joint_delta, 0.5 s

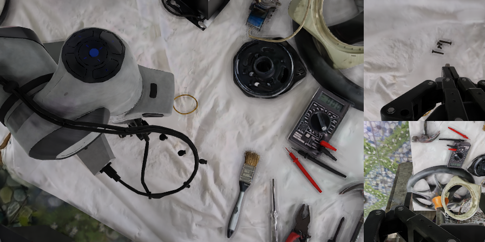R joints -2 -62 -8 -161 -4 126 -8, 345 -333 386, 44 0 -90, -1 100 0, 88. L joints -23 1 -1 -157 0 159 -3, 361 122 67, 0 -1 -100, 38 93 -1, 4. Camera 250 -46 886, 18 9 -98, 46 -89 0

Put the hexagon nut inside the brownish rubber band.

L476588503617504467235496
